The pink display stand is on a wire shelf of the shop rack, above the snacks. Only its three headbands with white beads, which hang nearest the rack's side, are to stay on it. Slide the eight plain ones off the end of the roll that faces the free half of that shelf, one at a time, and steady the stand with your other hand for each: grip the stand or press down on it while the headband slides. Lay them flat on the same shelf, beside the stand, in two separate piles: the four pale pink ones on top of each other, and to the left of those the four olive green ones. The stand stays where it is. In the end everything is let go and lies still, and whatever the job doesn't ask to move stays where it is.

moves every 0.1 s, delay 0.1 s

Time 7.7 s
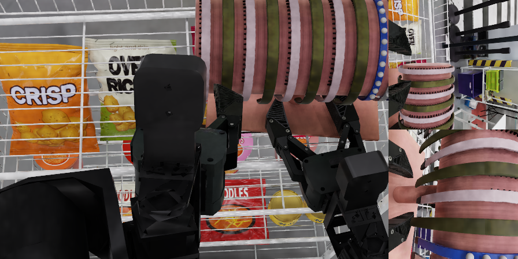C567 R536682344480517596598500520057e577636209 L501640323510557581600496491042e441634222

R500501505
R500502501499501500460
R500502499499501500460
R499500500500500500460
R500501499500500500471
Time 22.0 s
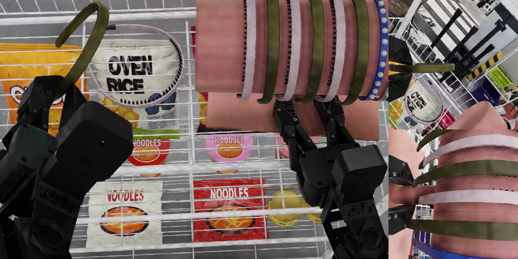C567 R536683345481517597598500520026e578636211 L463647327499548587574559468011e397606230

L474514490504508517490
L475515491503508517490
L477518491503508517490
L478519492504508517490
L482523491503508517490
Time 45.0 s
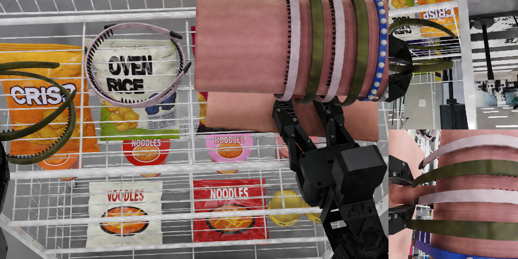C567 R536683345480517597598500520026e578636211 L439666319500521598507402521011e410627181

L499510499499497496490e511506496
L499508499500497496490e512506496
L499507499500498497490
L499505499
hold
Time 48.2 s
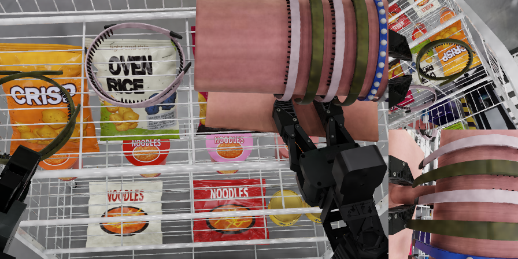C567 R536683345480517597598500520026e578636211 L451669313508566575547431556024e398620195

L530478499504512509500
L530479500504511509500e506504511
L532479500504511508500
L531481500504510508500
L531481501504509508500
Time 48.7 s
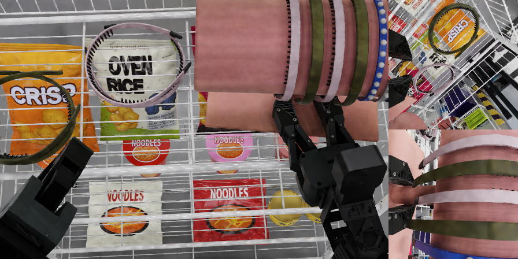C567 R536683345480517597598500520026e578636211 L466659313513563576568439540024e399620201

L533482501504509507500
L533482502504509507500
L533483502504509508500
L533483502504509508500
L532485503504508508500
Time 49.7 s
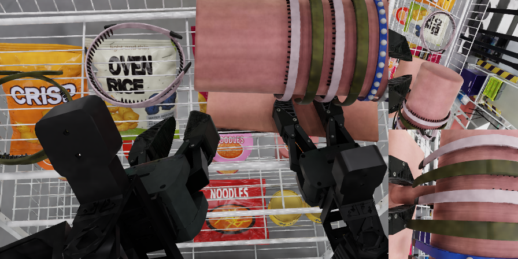C567 R536683345480517597598500520026e578636211 L500644316518559579591461509024e416626223

L532491505504507509500
L533491505504507510500
L519495504502504506500
L517496504502504505500
L519499504502504507500
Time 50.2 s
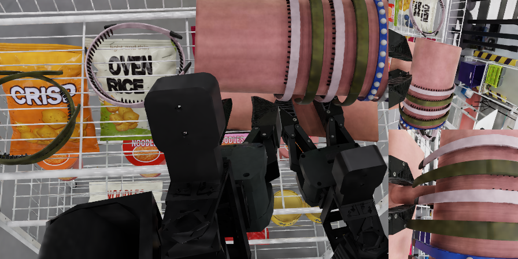C567 R536683345480517597598500520026e578636211 L515640319518558580597475496024e428625234

L521497504503505507500e521497512
L510499504502502505500
L508500503501502504500
L509499503502502504500
L510500503502502504500
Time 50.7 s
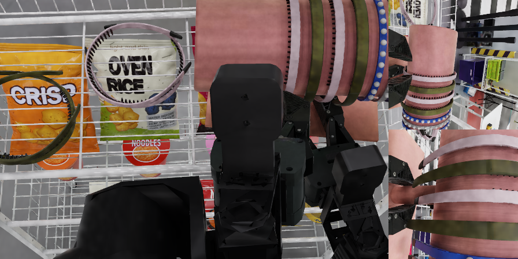C567 R536683345480517597598500520026e578636211 L522639320518557580598484489024e434624239

L508501502501502504500
L506500503501502504500
L507500502501501503500
L507500502501501503500
L506500502501502503500e503493509
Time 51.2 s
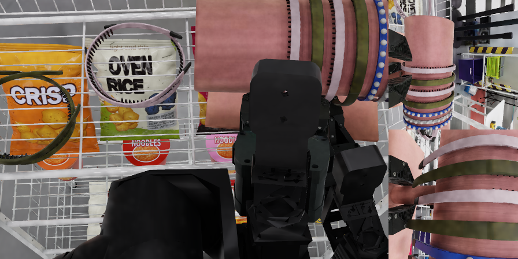C567 R536683345480517597598500520026e578636211 L526640321517557580598490486024e437622242

L503499502e500494508
hold
L498501501
L498501501
L498501501
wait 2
L500507512
L501514524500499501500
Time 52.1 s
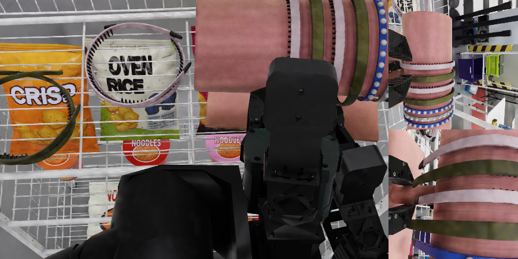C567 R536683345480517597598500520026e578636211 L527641323518557581598491484024e438620244

L502513521
L504508512
L503504506
L502502504
L503500501501500499476
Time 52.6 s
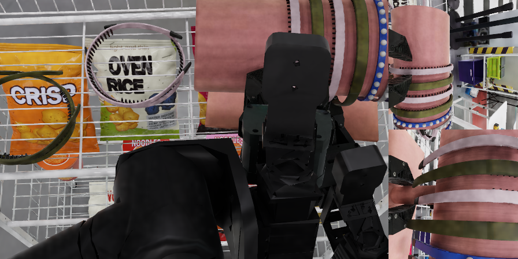C567 R536683345480517597598500520026e578636211 L527645330516557581599493486024e440619246

L503499500500500499476e498496504
L503500498500501500484e498496504
L500501500500501501492
L500501500500500500492
L501500500500500500492
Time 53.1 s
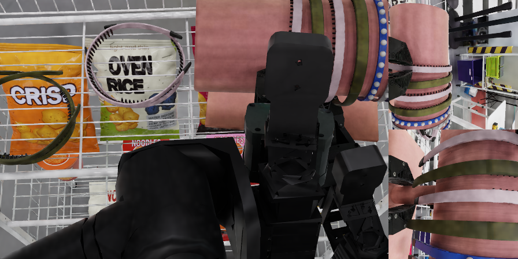C567 R536683345480517597598500520026e578636211 L528645331516557581599493486008e438618246

L493500499
L485499500
L474499501
L469499501
L465500502
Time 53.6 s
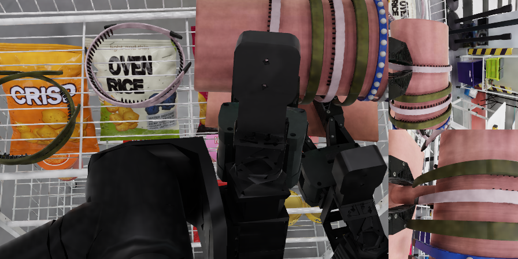C567 R536683345480517597598500520026e578636211 L518645331516557581599493486007e431618245

L466499501
L467499501
L467499501
L466500501
L467500501
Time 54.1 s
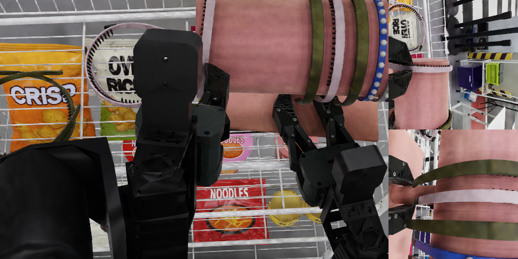C567 R536683345480517597598500520026e578636211 L501645331516556581599493486007e417615241

L474498501501504507493
L480496501503507514493e489490502
L484494503505508517493e494490506
L485496503505508517493
L486497505505508517493
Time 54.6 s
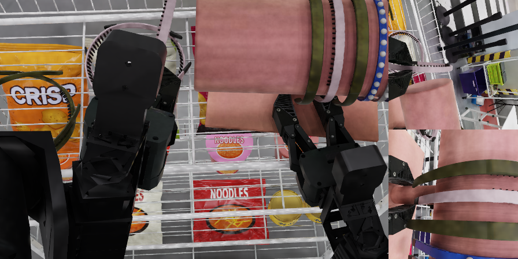C567 R536683345480517597598500520026e578636211 L489645331512557581596513477007e409610239

L487498505505508517493
L488500505504507517493
L489502506504507517493
L491503507505508517493
L492505506504508517493
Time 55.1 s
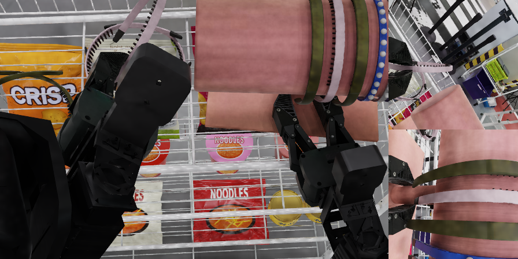C567 R536683345480517597598500520026e578636211 L482645334506554584583544466007e407604244

L492507506504507517493
L494508507504507517493
L497511505504508517493
L497511506504508517493
L499515504504508518493
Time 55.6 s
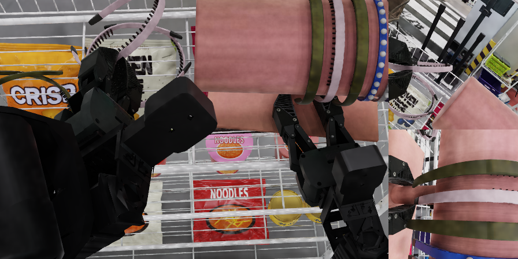C567 R536683345480517597598500520026e578636211 L478650337501549587559570460007e409599249

L501515505504508518493
L502519503503508517493
L502519504504508517493e514500508
L503521502504507517493
L504520501503506514493
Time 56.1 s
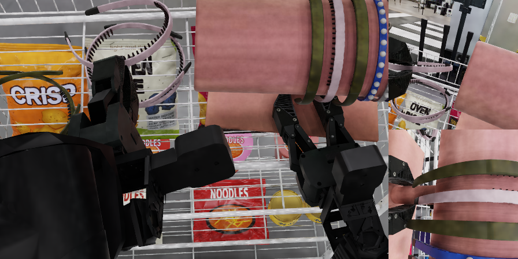C567 R536683345480517597598500520026e578636211 L478659339498544590528587458007e415598253

L503515502502505511493
L501511502502503508493
L502509501502503506493
L502509500502503506493
L503507500501502505493
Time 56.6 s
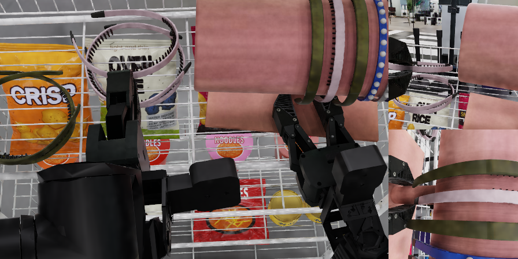C567 R536683345480517597598500520026e578636211 L480666339498541591510591460007e421599256

L503506501501502504493
L502505502501502504493
L502506500501502504493
L503503501501501503493
Le505496504
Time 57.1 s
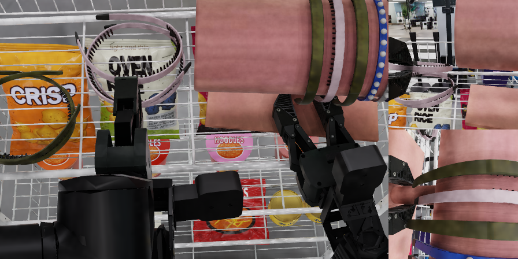C567 R536683345480517597598500520026e578636211 L481670339498539592501592461007e424599257

Le503495504
L501498501
hold
hold
hold
hold
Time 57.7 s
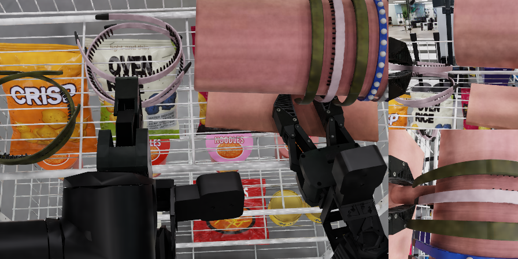C567 R536683345480517597598500520026e578636211 L481670340497539592501592461007e425599258

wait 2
L502507500501501500493
L504515500
L500516499
L498511500
R500500500500500500522 L498503502500500500514
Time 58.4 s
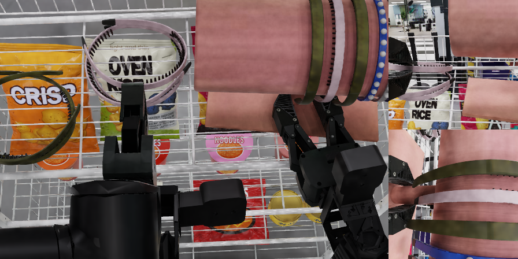C567 R536683345480517597598500520026e578636211 L482674340499538592501592462007e427600257

R500500500500500500522e506498503 L499498501499501500514
R503497485500500500519e515498490 L499502501495500500511
R503488473502499500508 L498508502490500501505
R502491465 L499511502488500501500
R501491469498501501480 L499512503487500500500
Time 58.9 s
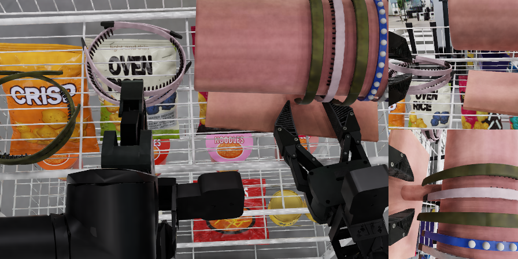C567 R538682338481518596598499520046e584635206 L482677340499548588500588452019e427597259

R501489473495502501479 L499517501484500500500
R500482477495502501484 L498511501484499501500
R499480478495501501494 L499504501484499501500
R497477481495501502500 L499500497491500501500
R497475483494502501500 L497497494
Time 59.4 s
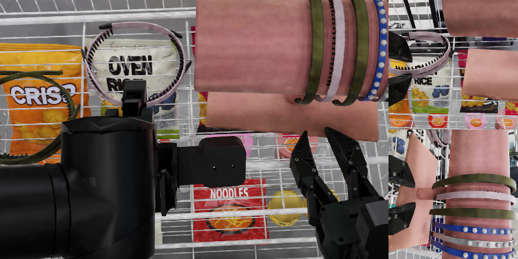C567 R540678324484528595599501517026e594631195 L482683339499570571501571430020e428589263

R496471486495502501500 L500495483499498492479
R495469489495501501500 L501487480499495484479
R495470491495502501500 L505486481499494482487
R495467494496502501500e501499499 L512489481499495482500
R494468495495501501500e498501503 L513493483499495482500e476517481
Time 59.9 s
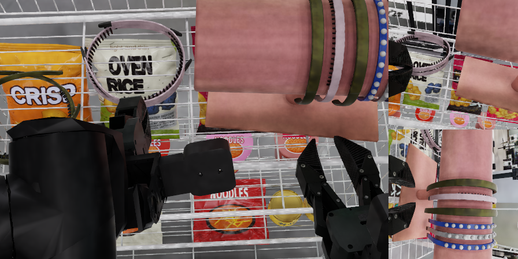C567 R539665317488541591599502512026e600628193 L485677331511569571523568431000e417591257

R495467498495502502500 L514495485499495482500e479519480
R494466501495502501500 L516499486498494482500
R494466503495502501500 L517500488498494482500
R494464506496502501500 L518503492499494482500
R495465508496502501500 L519505494499494482500
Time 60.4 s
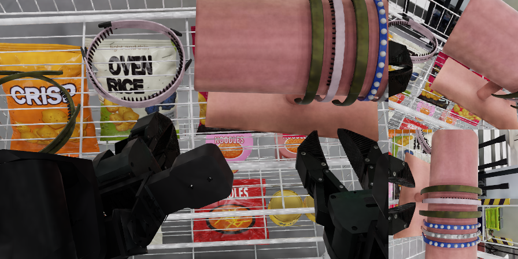C567 R538653315491552585600504508026e596630198 L494675326525564573548557434000e410598250

R495467512495502501500 L518507496499494483500
R496468514494502500500 L517508499499494483500
R497472519494503500500 L518510501499494483500
R498475523493503501500 L520511503499494482500
R499485515496502501500 L519512506499494482500
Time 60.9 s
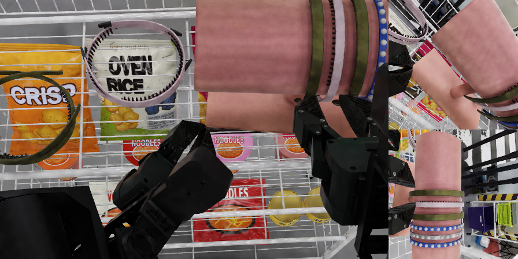C567 R535641320495563578600504503026e585632216 L505677326537553576571537440000e411608243

R501491508 L517512508498494483500
R499498501e509496503 L516512510498494483500
R498498500e511495503 L515511513499494483500e521525484
R498498500 L510512515499495485500e522524485
R498498500 L506511514499495487500
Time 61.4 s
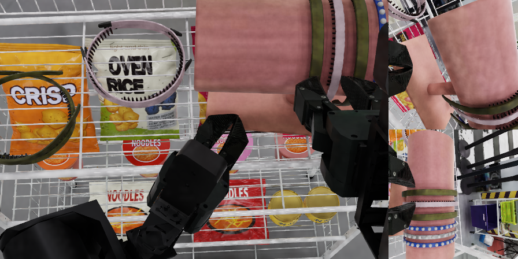C567 R536638323496564577600505501026e584630222 L516681331546539580584511447000e420619237

R498499500 L502509513499495490500
L501511506499498495500
Re509496502 L498512502
Re509496502 L497511500
L498507499
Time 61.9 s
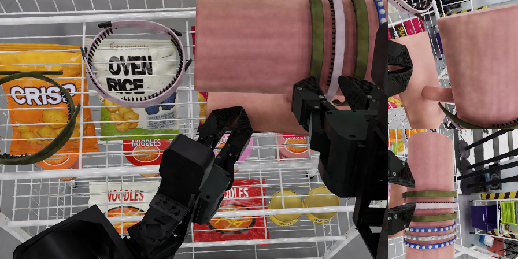C567 R535638323496564577600505502026e585630223 L518685335546533582587500451000e427624235

L499507499
L500508500
L499510499
L498509499
L498508499
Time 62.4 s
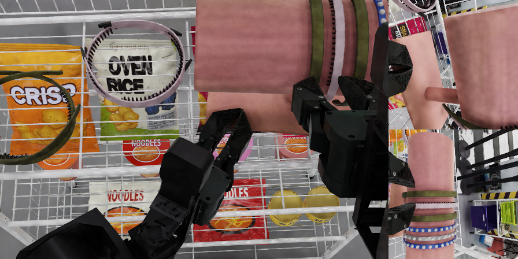C567 R535638323496564577600505502026e585629224 L518687336547532582587500451000e429625234

L498507498
L497507497
L497507497
L497507497
L497507497
L497507497
L497507497
R499502514492502498500 L497508497
R497505529485504497500 L497510497
R497502526490503498500 L497510497
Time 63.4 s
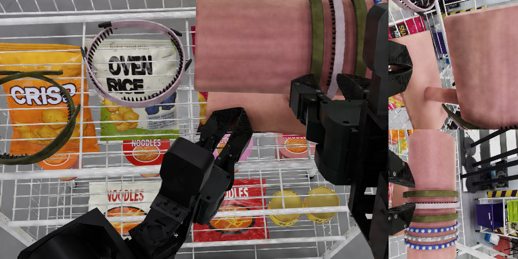C567 R534639326498570571600503500026e584627228 L518687336547532582587500451000e430626234

R503506515494502497500e512480522 L497510497
R502512509494501498500 L497510496
R502509507497501499500 L497510496
R501506503 L497510496
R500503501500500500474 L497510496
